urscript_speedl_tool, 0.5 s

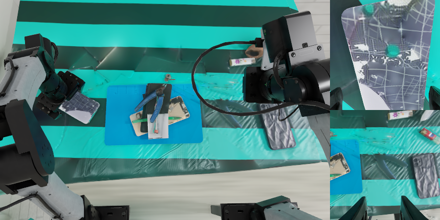R 196 544 231, -1 92 38, 100 2 0, 34. L -288 780 279, 3 100 -1, 56 0 83, 85. Camera 814, 0 95 31, 100 0 0

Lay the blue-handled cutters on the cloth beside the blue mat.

speedl(in_tool([-0.014, -0.098, 0.046, -0.06, -0.10, 0.08]), a=5) # right
rq_move(168) # right
speedl(in_tool([-0.013, -0.007, -0.043, -0.07, -0.03, 0.19]), a=5) # left
rq_move(33) # left
